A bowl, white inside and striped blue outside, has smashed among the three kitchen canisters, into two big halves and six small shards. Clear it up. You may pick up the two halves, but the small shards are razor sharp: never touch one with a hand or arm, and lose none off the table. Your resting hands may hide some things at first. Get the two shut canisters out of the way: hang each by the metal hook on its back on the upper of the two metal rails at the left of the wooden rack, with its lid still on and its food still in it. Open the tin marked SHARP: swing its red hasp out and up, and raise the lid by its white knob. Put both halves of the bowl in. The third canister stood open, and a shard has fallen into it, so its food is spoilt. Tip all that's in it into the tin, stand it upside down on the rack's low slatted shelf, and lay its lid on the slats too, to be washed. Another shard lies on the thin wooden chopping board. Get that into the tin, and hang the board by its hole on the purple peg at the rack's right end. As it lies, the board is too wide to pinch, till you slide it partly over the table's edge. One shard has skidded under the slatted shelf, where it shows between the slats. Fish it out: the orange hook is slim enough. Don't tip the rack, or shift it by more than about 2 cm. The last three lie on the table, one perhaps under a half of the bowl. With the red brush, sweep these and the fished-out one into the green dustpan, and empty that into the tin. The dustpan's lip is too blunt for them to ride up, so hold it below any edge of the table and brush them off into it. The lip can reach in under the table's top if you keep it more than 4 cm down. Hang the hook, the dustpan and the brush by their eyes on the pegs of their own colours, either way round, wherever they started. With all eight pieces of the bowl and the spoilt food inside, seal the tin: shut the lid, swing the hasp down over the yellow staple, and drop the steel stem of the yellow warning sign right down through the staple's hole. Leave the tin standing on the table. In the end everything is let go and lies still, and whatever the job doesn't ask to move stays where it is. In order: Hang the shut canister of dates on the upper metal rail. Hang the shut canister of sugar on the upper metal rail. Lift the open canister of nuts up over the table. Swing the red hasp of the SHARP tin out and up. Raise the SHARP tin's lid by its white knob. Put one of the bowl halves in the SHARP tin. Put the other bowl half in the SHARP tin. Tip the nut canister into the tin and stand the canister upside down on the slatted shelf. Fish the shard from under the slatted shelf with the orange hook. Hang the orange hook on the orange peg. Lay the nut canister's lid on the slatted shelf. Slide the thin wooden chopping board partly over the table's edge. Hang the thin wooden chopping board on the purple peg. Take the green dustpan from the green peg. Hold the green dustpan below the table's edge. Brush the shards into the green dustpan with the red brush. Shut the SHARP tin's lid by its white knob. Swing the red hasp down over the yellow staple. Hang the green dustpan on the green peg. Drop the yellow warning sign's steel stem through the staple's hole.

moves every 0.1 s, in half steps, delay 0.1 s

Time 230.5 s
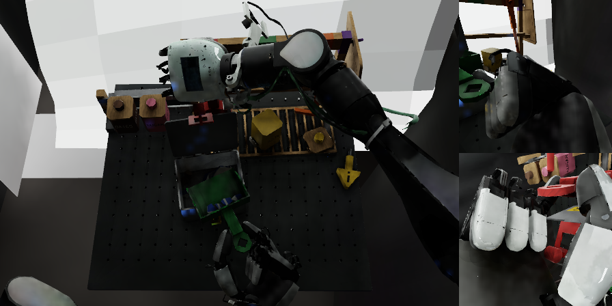C565 R486662362498600501600502503017 L499686301460519590591500541018

hold
hold
R501498507 L493506498499504501490
R501500513 L487510498497508500490
R501500516 L486504502489506497490
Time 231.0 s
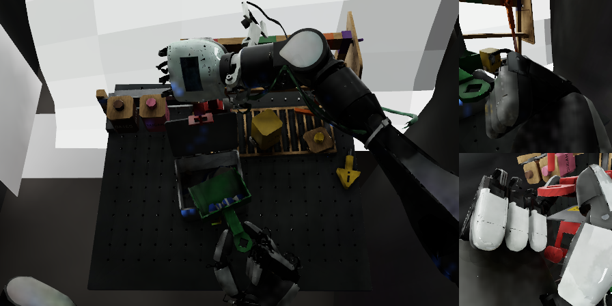C565 R486662363498600501600502503017 L500686301463520591593498538018

R499500514 L487502504482502495490
R498502513 L493494504481500493490
R497504511 L497488505481500490490
R497504511 L495486507479500492490
